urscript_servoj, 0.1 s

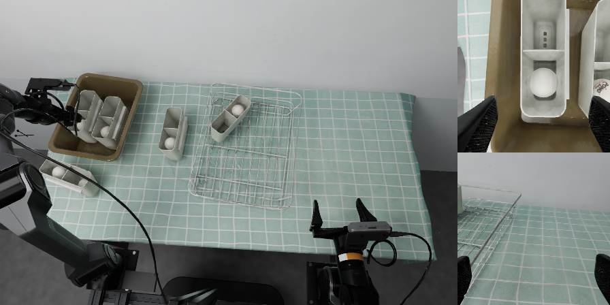R joints 1 -2 3 5 18 -7, 176 -289 167, 96 6 -26, 8 -99 7, 100. L joints 35 110 -88 -21 60 44, 395 477 157, 40 -7 -91, -5 -100 6, 75. Camera -16 -29 908, 40 3 -92, 6 -100 0
servoj([0.0120, -0.0431, 0.0474, 0.0894, 0.3105, -0.1191]) # right
rq_move(0) # right
servoj([0.6168, 1.9195, -1.5289, -0.3741, 1.0402, 0.7660]) # left
rq_move(64) # left

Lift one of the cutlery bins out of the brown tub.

rq_move(6) # right
servoj([0.6164, 1.9222, -1.5214, -0.3807, 1.0302, 0.7730]) # left
rq_move(66) # left
